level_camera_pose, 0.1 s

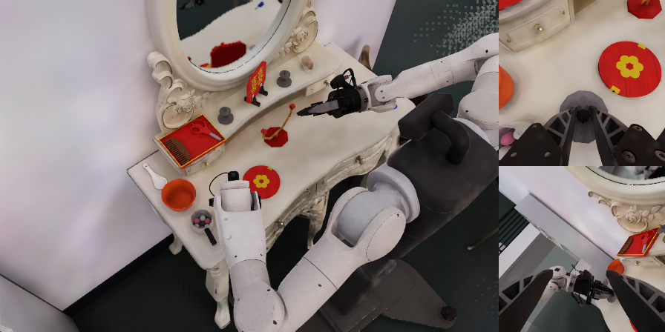R 164 946 759, -93 -9 -35, -28 80 53, 74. L -50 1163 587, -3 89 46, 100 0 7, 17. Camera 1357, 0 85 52, 100 0 0
R541737440407491465472580553074 L488791397497589546600500507017

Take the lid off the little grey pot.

R541737440407491465472580553075 L487792397497589546600500507000
